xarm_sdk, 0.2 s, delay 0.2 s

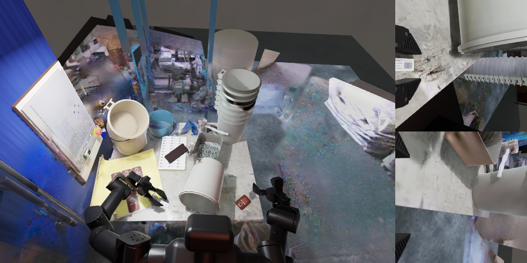R 477 -346 138, 77 22 -60, 27 -96 0, 108. L 351 245 43, -30 -76 -57, -93 36 0, 39. Camera -82 36 1256, 64 2 -77, 6 -100 2
right.set_servo_cartesian([477.3, -346.1, 138.2, -180.0, -53.4, 15.9])
right.set_gripper_position(850)
left.set_servo_cartesian([351.4, 244.7, 43.1, 179.6, -55.1, -110.9])
left.set_gripper_position(305)

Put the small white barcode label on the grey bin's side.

left.set_servo_cartesian([353.0, 243.3, 32.7, 179.6, -55.1, -111.0])
left.set_gripper_position(318)
